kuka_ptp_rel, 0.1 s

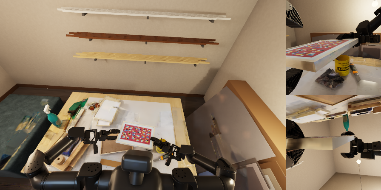R joints -63 -85 99 -123 33 -23 -38, 336 -98 248, 38 92 11, 7 -15 99, 19. L joints -63 96 -72 -118 -24 -48 9, 342 170 292, 27 -92 -27, -4 27 -96, 85. Camera -122 -14 1241, 70 1 -71, 5 -100 4

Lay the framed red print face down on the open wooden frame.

R: PTP_REL {A1 0.04, A2 0.02, A3 0.03, A4 0.01, A5 0.04, A6 -0.04, A7 -0.09}
R: GRIP(0.0)
L: PTP_REL {A1 -0.65, A2 1.94, A3 0.70, A4 2.58, A5 -0.24, A6 -4.31, A7 1.34}
L: GRIP(83.7)
